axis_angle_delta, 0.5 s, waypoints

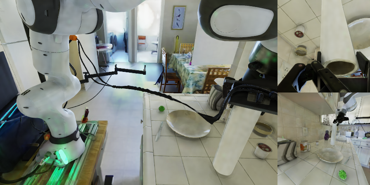R 636 -192 284, 28 43 -86, -86 51 -3, 64. Camera 341 -504 490, 1 89 -46, 100 -1 1

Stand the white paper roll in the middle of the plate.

position: -3.1 20.4 2.4; rotation: 0.04 0.07 -1.00 21.9; gripper: 2.4
